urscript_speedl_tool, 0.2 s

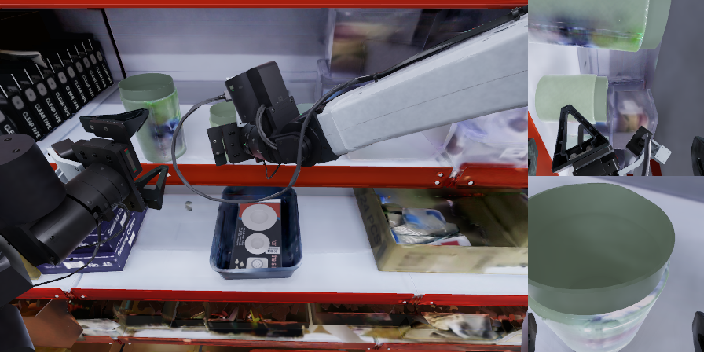R -45 274 456, -33 45 83, 92 -4 39, 98. L -174 217 336, 28 0 96, -4 -100 1, 98. Camera 332, 0 64 77, 100 0 0

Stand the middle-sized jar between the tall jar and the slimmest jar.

speedl(in_tool([-0.011, -0.002, -0.107, 0.00, 0.04, 0.00]), a=5) # right
rq_move(1) # right
speedl(in_tool([0.000, 0.000, 0.000, 0.00, 0.00, 0.00]), a=5) # left
rq_move(0) # left
